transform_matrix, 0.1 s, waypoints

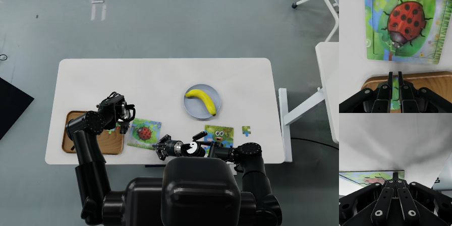R 278 109 18, 18 71 -68, -97 24 0, 0. L 373 251 54, -1 0 -100, -100 8 1, 11. Camera 20 29 1296, 32 1 -95, 3 -100 0
right matrix: -0.162 -0.970 0.181 0.278 -0.660 0.243 0.711 0.109 -0.733 -0.004 -0.680 0.018; gripper: 0.000
left matrix: -0.080 -0.997 -0.008 0.373 -0.997 0.080 0.001 0.251 0.000 0.008 -1.000 0.054; gripper: 0.011

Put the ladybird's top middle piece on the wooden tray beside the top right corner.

right matrix: -0.181 -0.966 0.187 0.276 -0.672 0.260 0.694 0.103 -0.718 -0.001 -0.696 0.010
left matrix: -0.077 -0.997 -0.002 0.372 -0.997 0.077 0.002 0.297 -0.002 0.002 -1.000 0.054; gripper: 0.000
